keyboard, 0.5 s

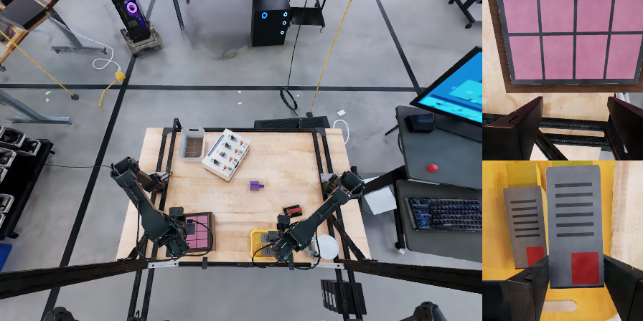R 182 974 41, -13 99 0, -1 0 100, 44. L -250 881 60, 1 100 1, 8 1 -100, 58. Camera 1054, 0 91 40, 100 0 0

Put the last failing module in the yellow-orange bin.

R> f17 w1 x15
